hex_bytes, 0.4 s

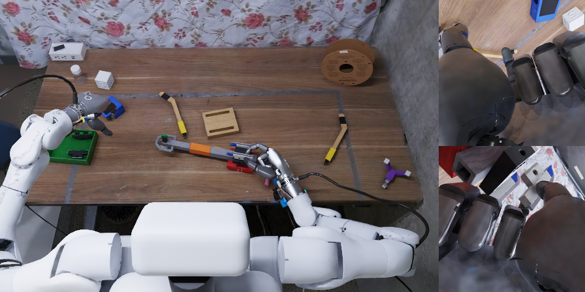R 89 1134 608, -93 25 27, -28 -2 -96, 8, tips -48 -155 230, -47 -171 230, -23 -145 131, -4 -146 130, 13 -153 123. L -360 1027 666, 1 100 1, -1 -1 100, 55, tips -66 141 220, -66 206 219, -29 158 121, -10 158 117, 5 162 110. Camera 1252, 0 87 50, 100 0 0

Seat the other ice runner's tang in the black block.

8257F4808800800800FFF8008008008008008008008008008008008008008008007FF8008008027FF7FC638800800800800800800800800800800800800800800800
